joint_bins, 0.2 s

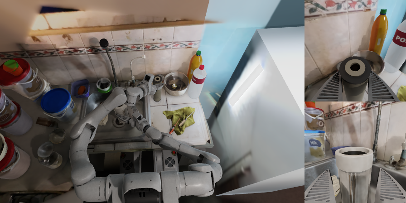R joints -67 -35 -59 -109 36 -7 -17, 560 146 79, 74 65 -17, 66 -75 0, 119. L joints 26 27 52 -103 -89 55 42, 673 -107 220, 68 -47 -57, -58 -82 -1, 68. Camera -94 -47 1230, 52 -1 -85, -6 -100 -2

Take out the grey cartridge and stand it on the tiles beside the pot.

125 121 130 117 130 125 126 254 129 128 129 128 130 127 127 111
